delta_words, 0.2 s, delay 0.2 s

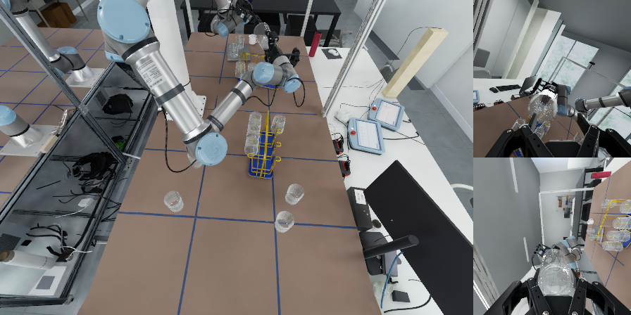R 150 469 1019, -26 -13 96, -3 99 13, 71. L 89 437 1112, 31 16 -94, -80 -48 -35, 88. Camera 1004, 1 82 57, 100 -1 0

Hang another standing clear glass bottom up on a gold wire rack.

R down 1 near 2 tipaway 0 close 30 L up 1 away 2 tipaway 0
